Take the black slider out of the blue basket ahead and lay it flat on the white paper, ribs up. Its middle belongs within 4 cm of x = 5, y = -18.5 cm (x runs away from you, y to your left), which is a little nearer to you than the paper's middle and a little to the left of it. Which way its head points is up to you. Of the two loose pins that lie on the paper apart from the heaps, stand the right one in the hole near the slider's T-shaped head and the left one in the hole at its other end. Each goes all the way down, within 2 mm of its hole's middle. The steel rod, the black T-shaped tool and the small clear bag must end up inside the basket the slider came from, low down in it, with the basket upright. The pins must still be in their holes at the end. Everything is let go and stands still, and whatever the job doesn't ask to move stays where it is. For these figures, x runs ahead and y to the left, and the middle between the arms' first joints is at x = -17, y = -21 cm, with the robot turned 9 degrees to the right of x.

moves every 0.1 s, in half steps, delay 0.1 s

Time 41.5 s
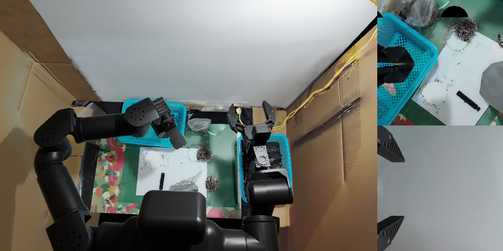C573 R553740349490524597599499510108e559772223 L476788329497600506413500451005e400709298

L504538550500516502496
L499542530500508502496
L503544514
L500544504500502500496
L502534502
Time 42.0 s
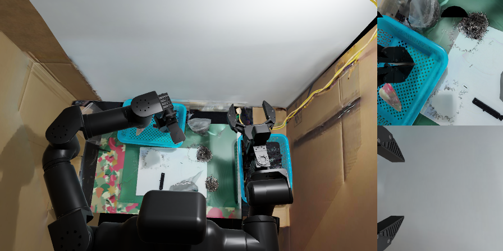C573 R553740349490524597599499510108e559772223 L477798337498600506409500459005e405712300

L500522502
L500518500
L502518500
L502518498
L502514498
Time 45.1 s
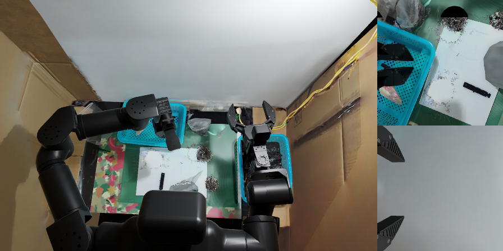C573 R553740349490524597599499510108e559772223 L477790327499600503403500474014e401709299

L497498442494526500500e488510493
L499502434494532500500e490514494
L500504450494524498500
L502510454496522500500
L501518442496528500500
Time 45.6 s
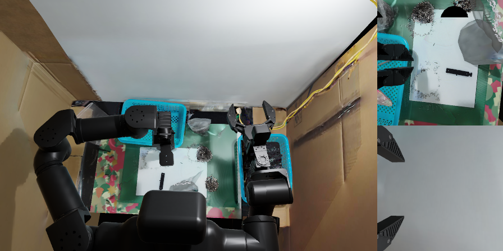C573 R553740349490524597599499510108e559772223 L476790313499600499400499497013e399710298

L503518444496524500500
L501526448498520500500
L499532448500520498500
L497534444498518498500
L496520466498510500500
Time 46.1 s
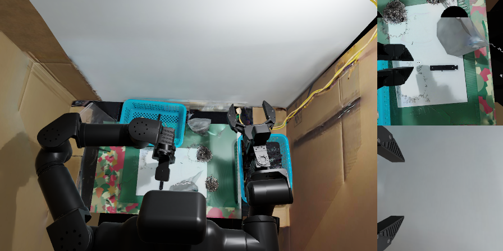C573 R553740349490524597599499510108e559772223 L477796300499600497401500516013e399713297

L497520478498506500500
L499524484
L499526480500506500500
L499520484
L499516486
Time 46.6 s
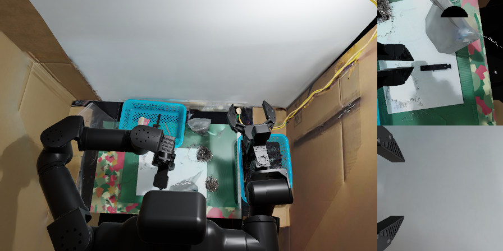C573 R553740349490524597599499510108e559772223 L476802295499600497402500521013e399716297

L500512490
L500512494
L500512496
L500514498
L500514500
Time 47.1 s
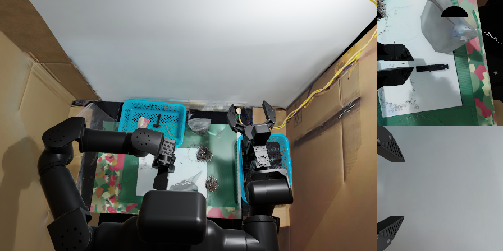C573 R553740349490524597599499510108e559772223 L476805294499600497402500522013e399717297

L500508500
hold
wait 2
L500504500
L502506502
L502508502
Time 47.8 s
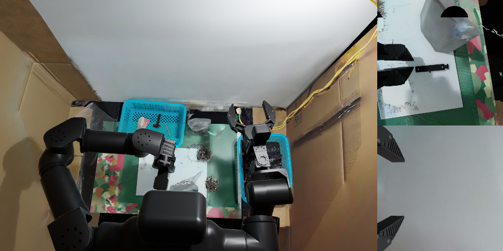C573 R553740349490524597599499510108e559772223 L476806294499600497402500522013e399718297

L500510502
L500508502
L500506502
L500506502
L500506502
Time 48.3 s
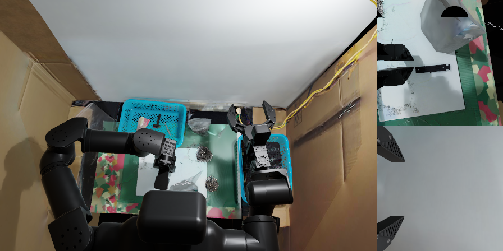C573 R553740349490524597599499510108e559772223 L477808295499600497402500522013e400719297

hold
hold
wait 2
L498502502
L498504502
L498504502
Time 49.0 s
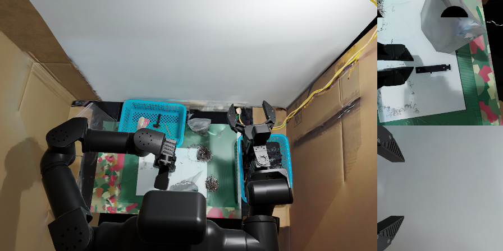C573 R553740349490524597599499510108e559772223 L477808295499600497403500522013e400719297

L498504502
L498504502
L498504502
L498504502
L498504502
L498504502
L498504502
L498504502
L498504502
L498504502
L498504502
L498504500
L498504500500500500487
L498504502500500500487
L496504502500500502492
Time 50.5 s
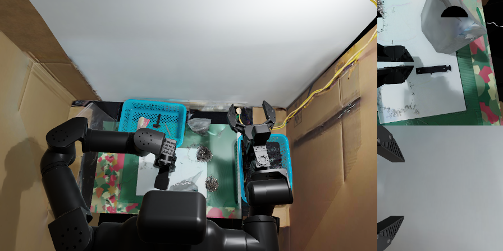C573 R553740349490524597599499510108e559772223 L477808295500600497403501522004e400719297

L494504500
L494504500
L494504500
L494488500
L496472500
L498460500
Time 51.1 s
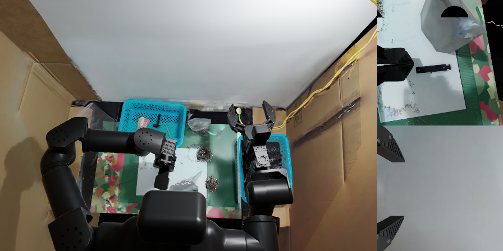C573 R553740349490524597599499510108e559772223 L477807295499600496403500523000e400719297

L500456504
L500472504
L500488504
hold
hold
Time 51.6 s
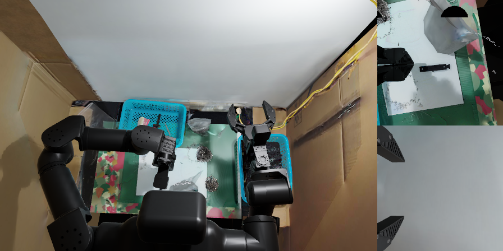C573 R553740349490524597599499510108e559772223 L477801295499600497403500523000e399716297

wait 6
L500500498496498498500
L500500496492494494500
L500502494486486491500
L500502490479482487500
L498502492475478485500
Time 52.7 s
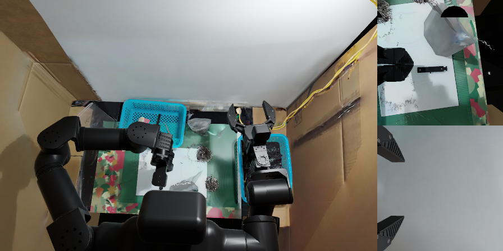C573 R553740349490524597599499510108e559772223 L477801293505599489401506516001e396716295

L498502492473476483500
L498504492475478483500
L498504490475478485500
L498502490473476485500
L498502492473476485500
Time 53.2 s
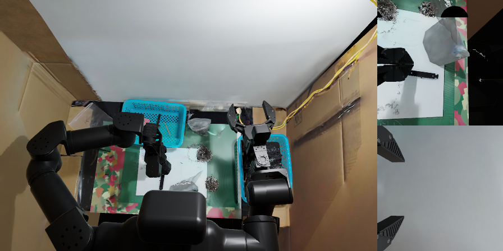C573 R553740349490524597599499510108e559772223 L477800290523592469403522493001e388719290

L496504494473476485500
L496504494473476485500
L496504496473476485500e481528473
L496504496475476487500e483530473
L498504496473476487500
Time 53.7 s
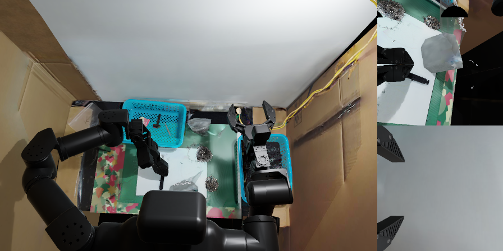C573 R553740349490524597599499510108e559772223 L476800288543578455411530467001e383724284

L498502494473476485500
L494506498475474487500
L492506498473474487500
L494504500473474487500
L492506500473474489500
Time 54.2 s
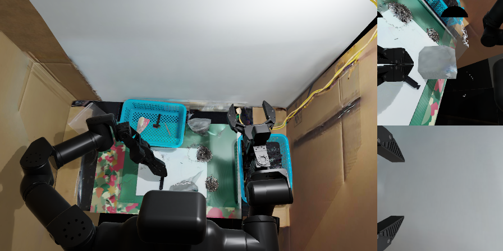C573 R553740349490524597599499510108e559772223 L476799288563560450425530441001e380729278

L490506500473474489500
L490506500473474489500
L488506501474474491500
L486506501474472493500
L484500501476472495500
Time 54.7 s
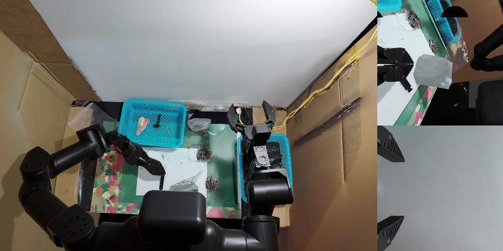C573 R553740349490524597599499510108e559772223 L474799289580541455445520419001e377733272

L484494501476472495500
L486488497476474497500
L488484495478476497500
L498496492486484499500e483502471
L504512490492492500500e495512482
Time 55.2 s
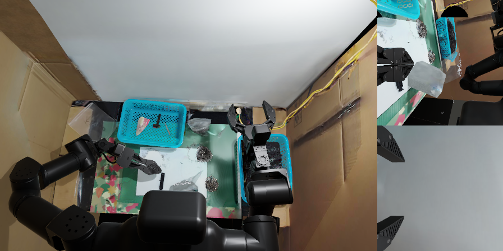C573 R553740349490524597599499510108e559772223 L471796290590530468466504406001e371731265

L508514494494494498500
L504510498
L504510498
L506512498
L508514496
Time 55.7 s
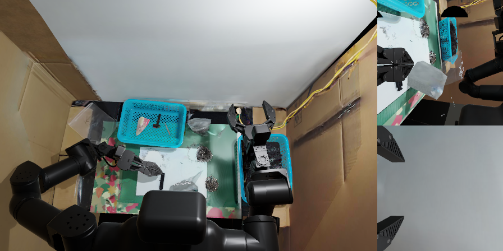C573 R553740349490524597599499510108e559772223 L472798289591529471469501405001e371733262

L506514496
L504510496
L502506498
L500504498
L500504498
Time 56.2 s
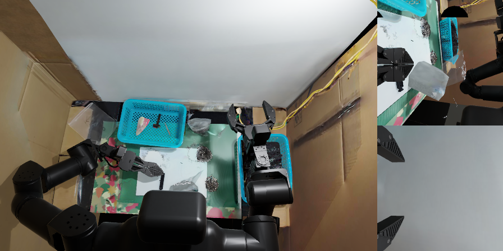C573 R553740349490524597599499510108e559772223 L473800289591529471469501405001e371735263

L502504498
L502504496
L502502496
L500502498
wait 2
L502502498
L502502498
L500502498
L502506498
L502508498
L502510496
L502512496
L502508498
L502504498
hold
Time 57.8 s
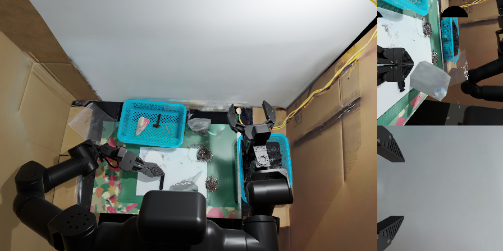C573 R553740349490524597599499510108e559772223 L473801288591529471469501405001e372736263

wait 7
L500502500
L502504500
L502506500
L502506500
L500506500
L500504500
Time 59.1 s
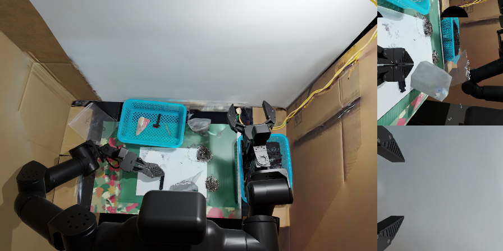C573 R553740349490524597599499510108e559772223 L473802288591529471469501405001e373736264

hold
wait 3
L500502500
L500504500
L500502500500500500514
L500500500500500500512
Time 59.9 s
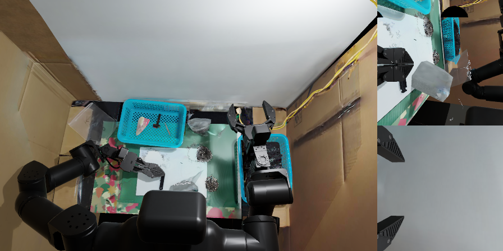C573 R553740349490524597599499510108e559772223 L473803288591529471469501405001e373737264

L500500500500500500509
hold
hold
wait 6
L500488500
L502476502500500502500
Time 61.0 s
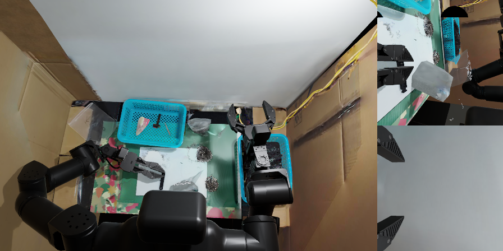C573 R553740349490524597599499510108e559772223 L474803288591529471469500405011e373736264

L513466511502500510500
L525460519505502518500
L543468530509504526500
L554482537512504531500
L556486535512502535500
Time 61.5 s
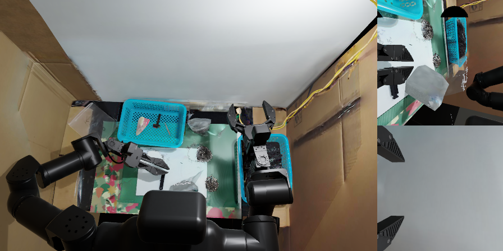C573 R553740349490524597599499510108e559772223 L479799292585545471469498405011e371729266

L554486531512502537500
L547484526510504536500
L543484522510502536500e539490552
L537484516510500538500e545490554
L535482510510502536500
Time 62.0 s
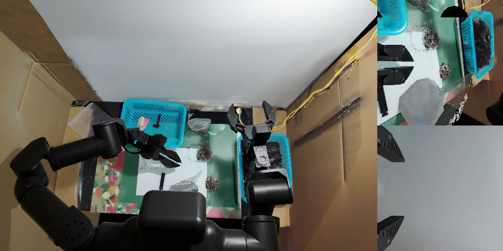C573 R553740349490524597599499510108e559772223 L490798299563574475470494405011e378724279

L528482505510502536500
L522486501510500538500
L516488497512502537500
L514490497512506535500
L510496498514508535500
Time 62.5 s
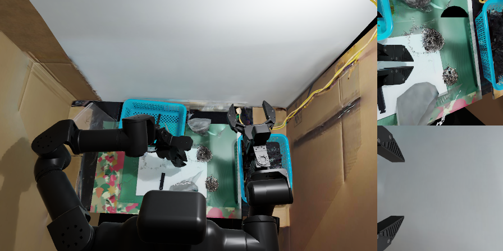C573 R553740349490524597599499510108e559772223 L495796299534592482472491404011e397719294

L506504498518508535500
L504514498519512529500
L504520500519514525500
L498526502515510517500
L500524500508506510500
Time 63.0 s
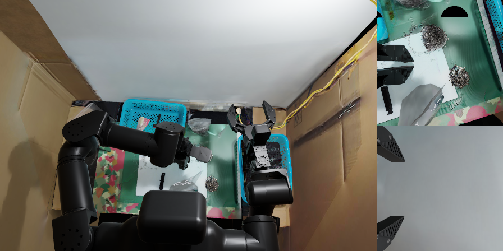C573 R553740349490524597599499510108e559772223 L497799299508600495465498407011e418715303

L496524502504502506500e520490505
L500520500502502504500e518486505
L498512506
L498510502
L498510502
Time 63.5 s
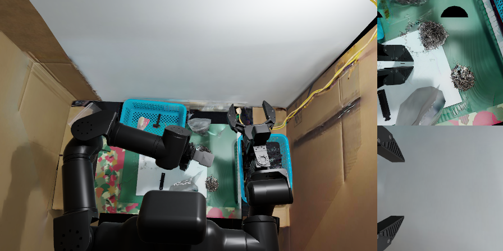C573 R553740349490524597599499510108e559772223 L497804299504600498462500407011e423713304

L498512500
L498514500e508488504
L500510500e510482504
L498502506
hold
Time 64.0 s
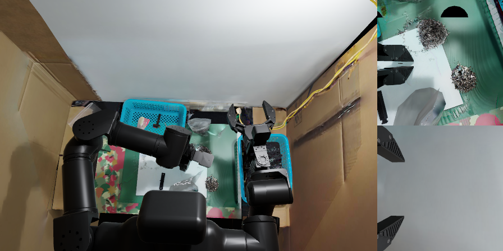C573 R553740349490524597599499510108e559772223 L497807299504600498462500407011e423712304

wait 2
L498500500
L496504502
L494506502
L494508504
L494506504e504486502
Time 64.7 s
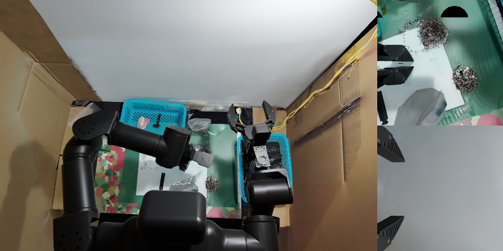C573 R553740349490524597599499510108e559772223 L496808299504600498462500407011e423712304

L494506502e504484502
L496504506
L498504502
L496504500
L496504500
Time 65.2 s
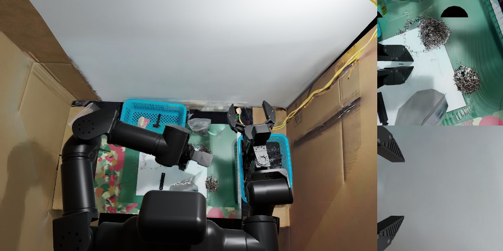C573 R553740349490524597599499510108e559772223 L496808300504600498462500407011e423710305

L496504500
L496504500
L496504500
L496504500
L496504500
L496504500
L496504500
L496504500
L496504500
L496504500
L496504500
L496504500502500502489
L496504500502500502489
L496504498500500502494
L498504494
L498502494
